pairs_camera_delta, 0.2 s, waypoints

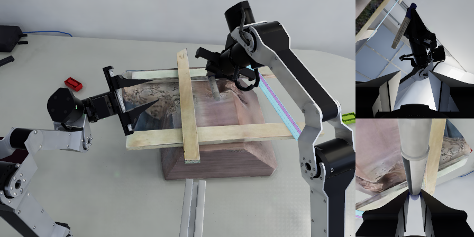R 93 -121 770, -36 16 92, -90 -32 -29, 18. L -62 -64 656, 96 -29 -2, -29 -94 -16, 45. Camera 777, 0 -62 -79

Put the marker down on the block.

R: position x=-13 y=-4 z=-25 rotation rx=-7.2 ry=-7.5 rz=+11.3 grip=-18 | L: position x=+41 y=-12 z=+5 rotation rx=+9.9 ry=+2.8 rz=+5.2 grip=-1
